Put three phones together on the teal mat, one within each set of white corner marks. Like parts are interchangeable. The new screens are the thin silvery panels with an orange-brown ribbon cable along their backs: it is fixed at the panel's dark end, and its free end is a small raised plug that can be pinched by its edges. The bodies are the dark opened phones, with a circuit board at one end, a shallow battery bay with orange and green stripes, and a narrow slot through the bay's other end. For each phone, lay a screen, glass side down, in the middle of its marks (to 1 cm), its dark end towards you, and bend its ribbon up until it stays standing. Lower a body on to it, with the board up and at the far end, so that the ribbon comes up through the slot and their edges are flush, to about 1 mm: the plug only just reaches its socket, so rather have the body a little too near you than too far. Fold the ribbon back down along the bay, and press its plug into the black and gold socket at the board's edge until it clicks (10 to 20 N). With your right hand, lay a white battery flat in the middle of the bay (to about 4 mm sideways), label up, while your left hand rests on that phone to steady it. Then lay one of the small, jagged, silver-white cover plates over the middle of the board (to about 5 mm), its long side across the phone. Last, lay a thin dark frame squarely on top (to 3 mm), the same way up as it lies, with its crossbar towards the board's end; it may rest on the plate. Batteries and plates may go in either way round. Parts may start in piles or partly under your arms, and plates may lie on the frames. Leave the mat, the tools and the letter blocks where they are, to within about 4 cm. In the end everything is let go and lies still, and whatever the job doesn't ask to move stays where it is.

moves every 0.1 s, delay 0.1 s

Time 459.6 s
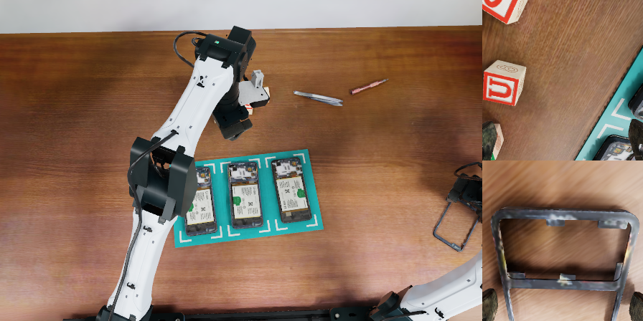C570 R638727306500600500581500441087 L498711353499600498548498412087

hold
R500499500500500500478
R500499500500500500478
R500499500500500500489
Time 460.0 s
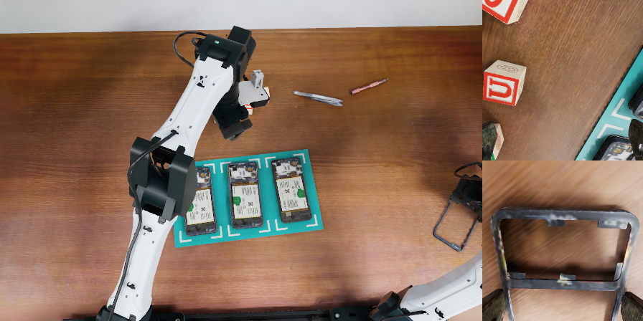C570 R638727306500600500581500441075 L498711353499600498548499412087

R500499500500500500493
R500499500500500500494
R500499500500500500494
R507484507503500497490
R513469513506500494490
R501457515506498495504
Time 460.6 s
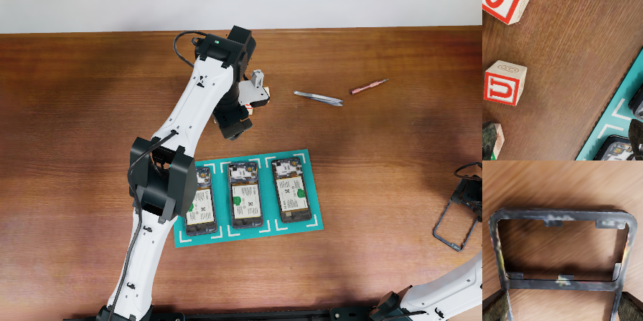C570 R638727306500600500581500441073 L498711354499600498548499412087

R489448517505495496500
R475464514502493498500
R466483514501492499490
R460497508499492501490
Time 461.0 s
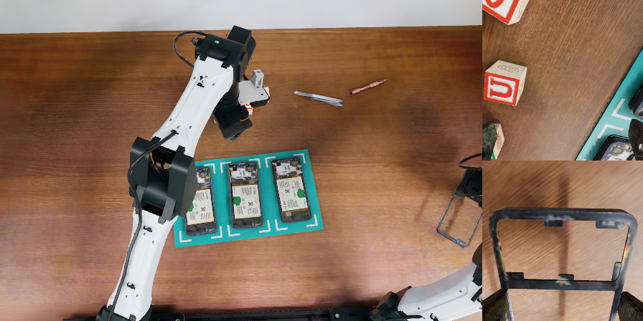C570 R634715308502600502584500446073 L498711354499600498548499412087

R466503500498495502504
R465501502499495501500
R462498506500494500490
R457496509500492500490
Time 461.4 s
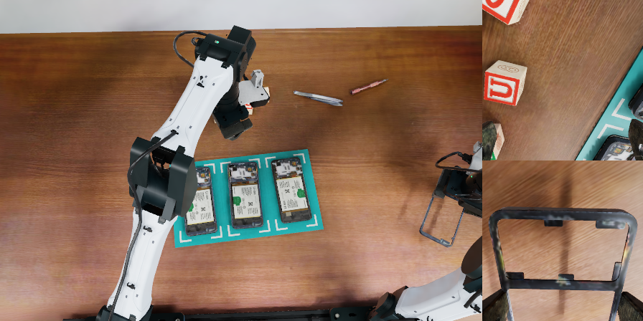C570 R624716308500600500587500451073 L498711354499600498548499412087

R457496510501492499504
R456497509501493499500
R459497508501494499490
R460497509501494499490
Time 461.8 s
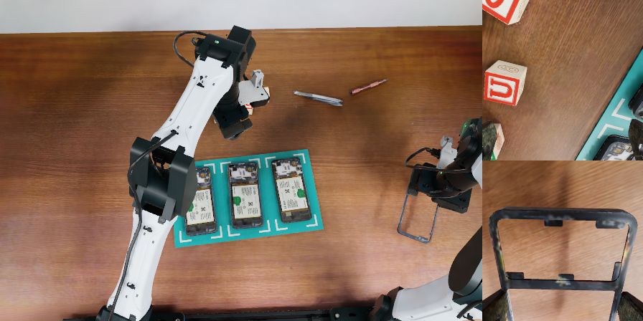C570 R607715310499600499593500463073 L498711354499600498548499412087

R459498509501494499504
R459498509501494499500
R460496512502494499490
R460493514503494499490
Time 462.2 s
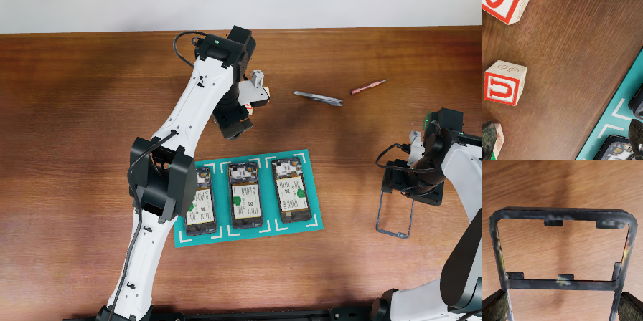C570 R594714313499600499596500473073 L498711354499600498548499412087

R459491517504494499504
R473491514504497499500
R473495512502497499490
R467498512501496499490
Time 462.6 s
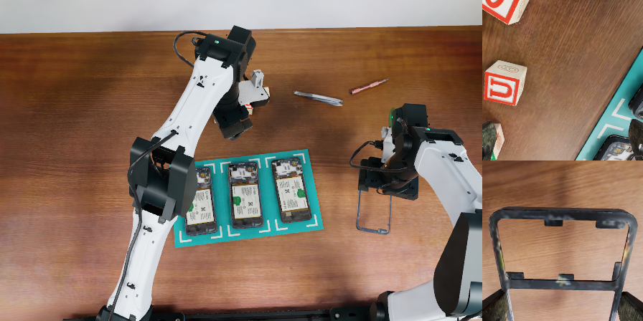C570 R583714315499600499598501481073 L498711354499600498548499412087

R458501512500493499504
R457501512500493500500
R457500512500494499490
R458498513501494499490
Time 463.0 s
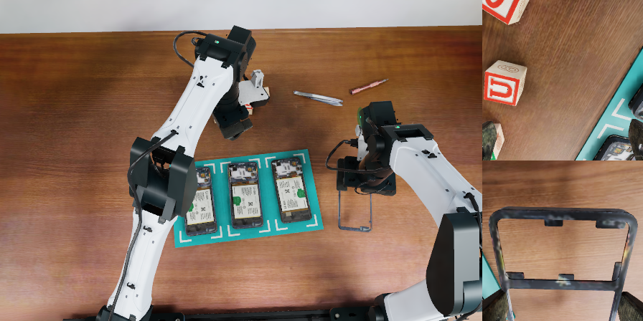C570 R570715316499600499600501490073 L498711354499600498548499412087

R456497514501494500504
R456498513501494499500
R457498513501494499490
R457498512501494499490
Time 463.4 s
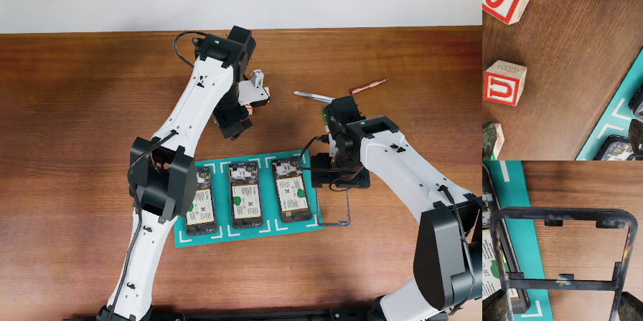C570 R556714319499600500600501500073 L498711354499600498548499412087

R461499512501495499504
R466499511501495499500
R471499509501496499490
R480500508
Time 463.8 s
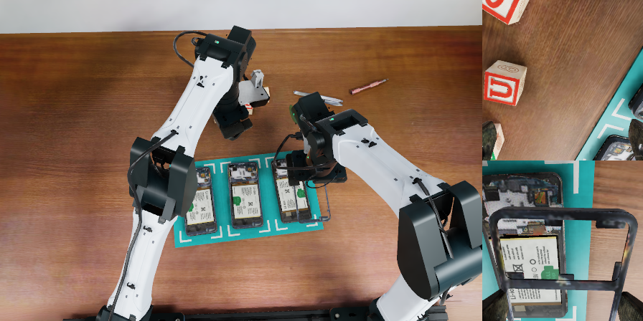C570 R545713320499600500600501508073 L498711354499600498548499412087

R483504507501498499504
R486508507
R486509506501499499490
R487508507
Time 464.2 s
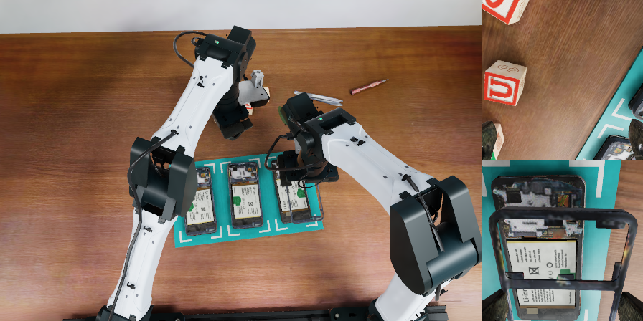C570 R541714321499600499599501510073 L498711354499600498548499412087

R487507508502499500490
R487509507
R487509507501498499490
R487508506
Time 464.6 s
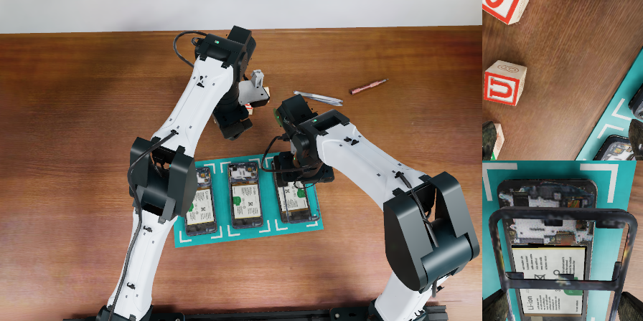C570 R539716321499600499599501511073 L498711354499600498548499412087

R489505507501499499504
R490502508
R491501508502500500490
R492501508
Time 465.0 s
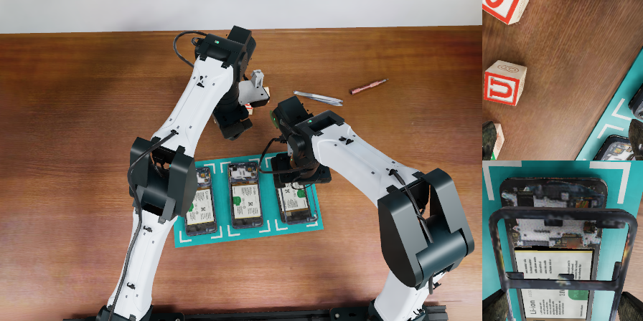C570 R538718321500600498599501512073 L498711354499600498548499412087

R492501507
R494501506
R497501503
R499501503
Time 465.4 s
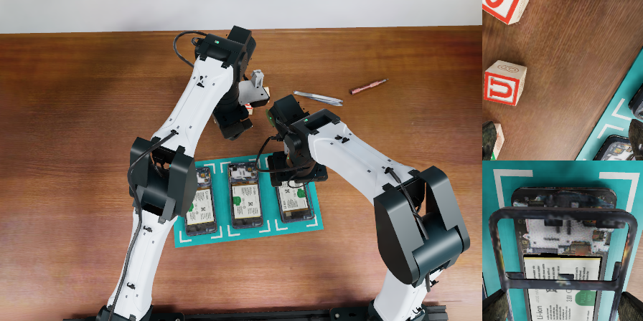C570 R537718322499600499599501512073 L498711354499600498548499412087

hold
hold
hold
hold
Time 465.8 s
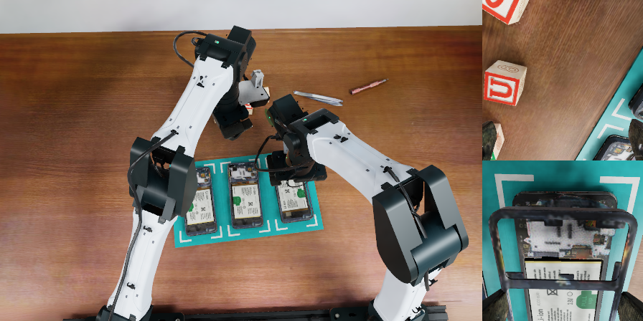C570 R536718322499600499599501512073 L498711354499600498548499412087

R501504502
R501507503
R502509502
R503509501500500499490
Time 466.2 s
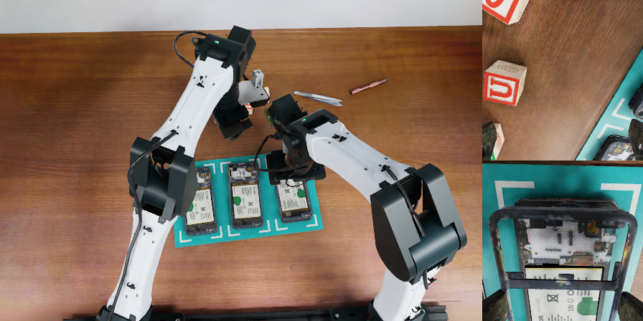C570 R536719323499600500599501512073 L498711354499600498548499412087

R503509500
R504510498499500498504
R505511496
R505509495498500499490
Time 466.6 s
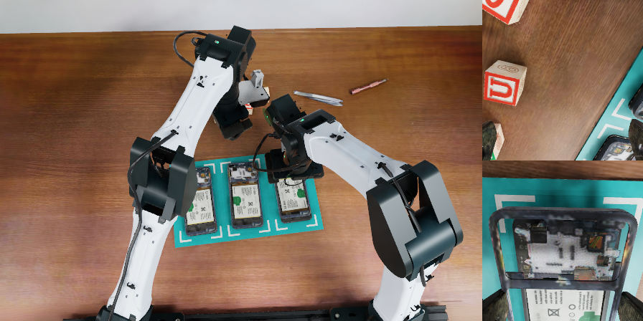C570 R536721325499600502599500512073 L498711354499600498548499412087

R505507494
R505506493
R506506492497500499490
R506506492497500499490
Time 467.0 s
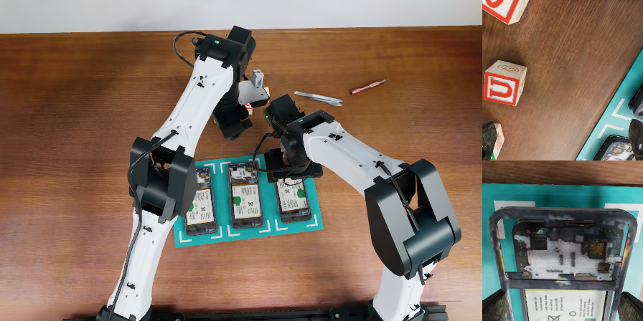C570 R535722326499600503599500512073 L498711354499600498548499412087

R506506492497500499490
R506506492497500499490
R504504494
R502502497499499500504
R501501498499499500490
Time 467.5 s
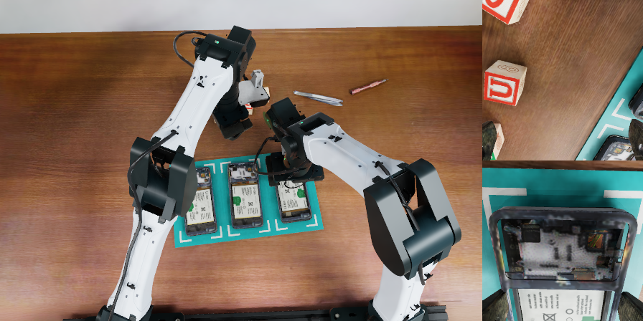C570 R536723324500600501599499512073 L498711354499600498548499412087

R500500499499499500493
R500500500500500500493
R500499500500500500493
R500499500500500500518 L487498492500497500500
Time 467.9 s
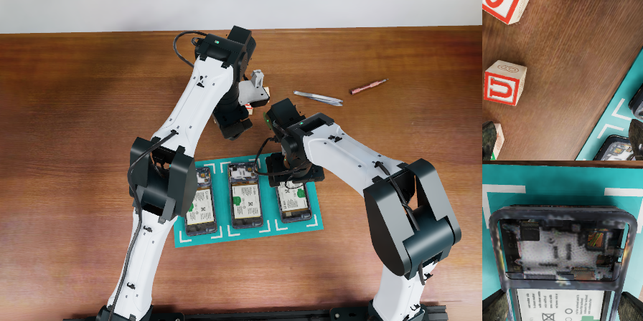C570 R536723324501600501599499513073 L498711354499600498548499412087

R500499500500500500518 L475496484500494500500
R500499500500500500512 L464490476500491500500
L474478486504493499500
R497487506503500502500 L474476488505493499500
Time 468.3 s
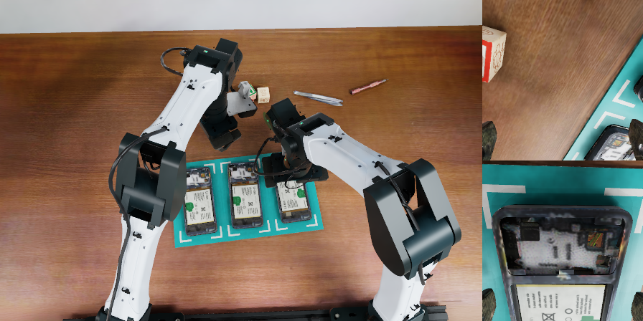C570 R536723324501600501599499513090 L491716348497600493552495415087

R494475512506500503500 L471484486505492499500
R491467517508500504500 L470491481502491499500
R505467514506504504500 L466491481502490499500
R520470508504508502500 L467489482503490499500
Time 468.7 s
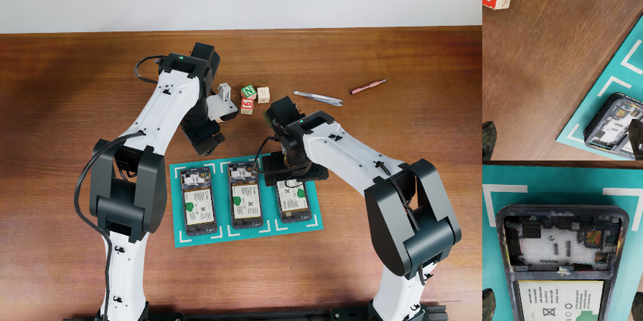C570 R536721324501600500599499512090 L480713343498600495560497420087

R534476501500511501500 L468489481503491500500
R525482501501509501500 L478488487503494500500
R527485502501509501500 L477490487503493500500
R532487504502511501500 L473491485503492499500
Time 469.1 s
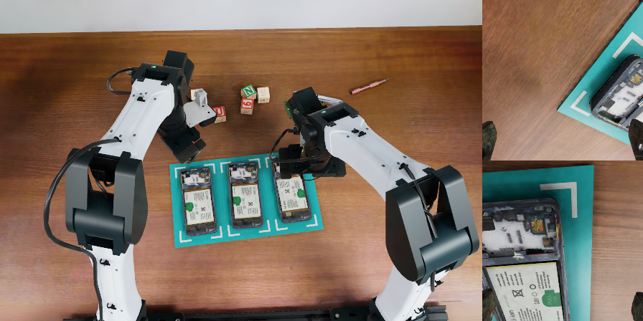C570 R545717325501600499600499503090 L471712338499600494567497426087

R541486506502514501500 L467491480503491499500
R542482510503515502500 L465490481503491499500
R539480513505514502500 L467490481503491500500
R535479515506513502500 L471492483503492500500
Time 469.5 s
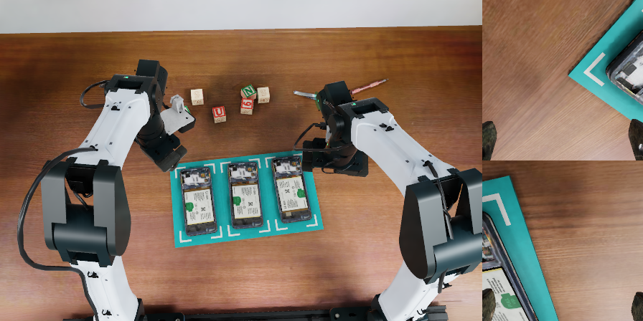C570 R559715326502600497599498487090 L460712333499600494575497434087

R525479515507510502500 L478493486503495500500
R522481512505508501500 L481492488503496500500
R520482511505507501500 L484492488503497500500
R519483510505507501500 L484492489504497500500
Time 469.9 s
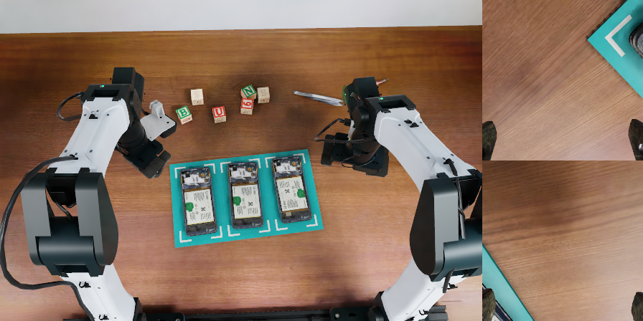C570 R569714327502600496597498476090 L452712328500600494580497441087

R516484509505506501500 L487493490504498500500
R513484509505505501500 L489493491503499500500
R511484509505504501500 L492494492
R510484510505504501500 L493494493
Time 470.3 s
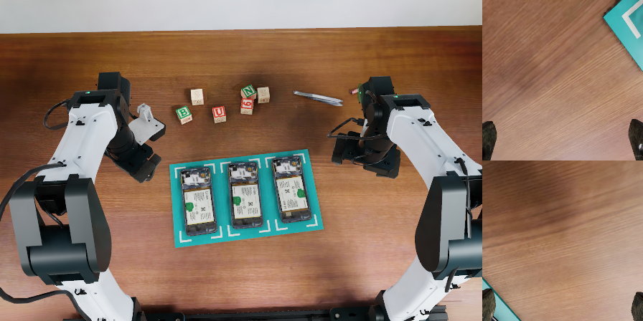C570 R574714327501600495595497470090 L448712326500600495583497444087

R509484510505504501500 L493493493503501500500
R509485510505504501500 L493493494503500500500
R509486510505503501500 L493493494503500500500
R506487510505503501500 L496494495503500500500
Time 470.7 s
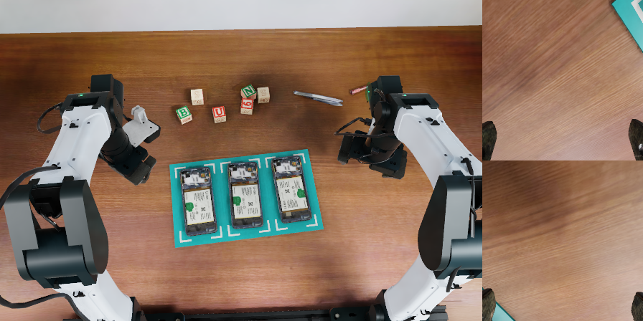C570 R577713327501600494594497466090 L445712325500600494584497446087

R504487510505502501500 L498494496503501500500
R502487510505501500500 L500494497503502500500
R501487510505501500500 L500493497503502500500
R501487510505501500500 L500493497503502500500
R501487510505501501500 L500493497503502500500
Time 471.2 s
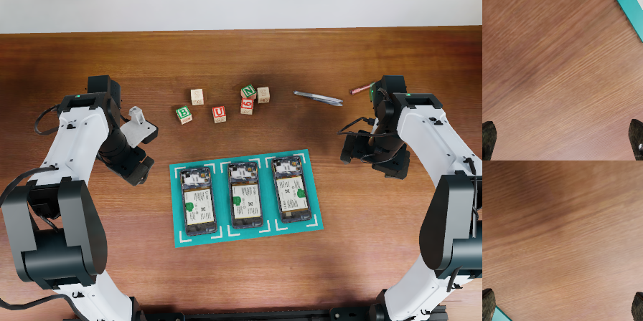C570 R578713327501600494594497465090 L444712324500600494584497446087

R500489508504500501500 L500494498503501500500
R500492505503500501500 L500498499
R500494503
R500496501
